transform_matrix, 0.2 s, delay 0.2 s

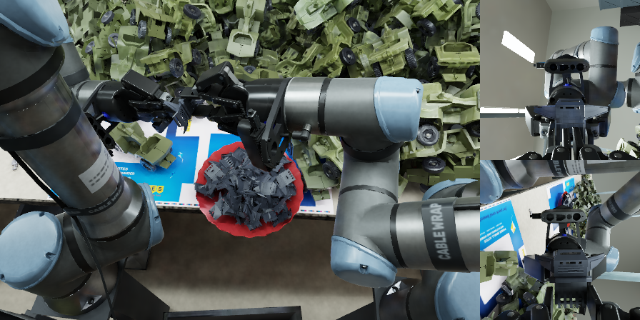R 232 110 330, 24 91 -33, 10 31 94, 36. L 229 135 322, -27 -90 34, -10 -33 -94, 6. Camera -118 -10 731, 53 7 -85, 12 -99 -1
right matrix: -0.966 0.101 0.237 0.232 0.257 0.315 0.914 0.110 0.017 0.944 -0.330 0.330; gripper: 0.036
left matrix: -0.958 -0.104 -0.269 0.229 0.288 -0.327 -0.900 0.135 0.006 -0.939 0.343 0.322; gripper: 0.006

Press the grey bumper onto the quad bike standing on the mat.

right matrix: -0.967 0.101 0.236 0.232 0.256 0.314 0.914 0.110 0.019 0.944 -0.329 0.330; gripper: 0.000
left matrix: -0.958 -0.104 -0.268 0.229 0.287 -0.327 -0.900 0.135 0.006 -0.939 0.343 0.322; gripper: 0.019
